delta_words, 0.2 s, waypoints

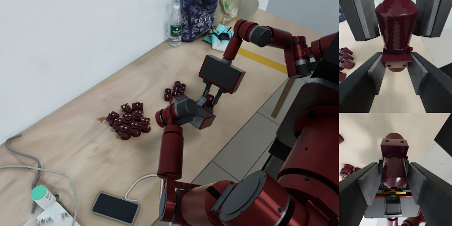R 155 752 680, -32 86 -39, 76 0 -65, 38. L 138 790 662, 57 55 61, 73 0 -69, 33. Camera 895, 0 78 63, 100 0 0

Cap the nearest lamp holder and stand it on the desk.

R open 5 L right 0 tipaway 0 close 13
